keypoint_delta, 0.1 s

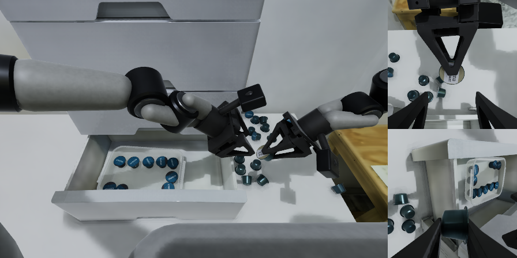R 182 367 279, -66 75 -7, -75 -66 0, 26. L 119 330 279, 79 62 1, 0 1 -100, 53. Base. Camera 589, 0 72 70, 100 0 0

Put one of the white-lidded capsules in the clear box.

R500500500497497500504503500 L504502499501499496501499505
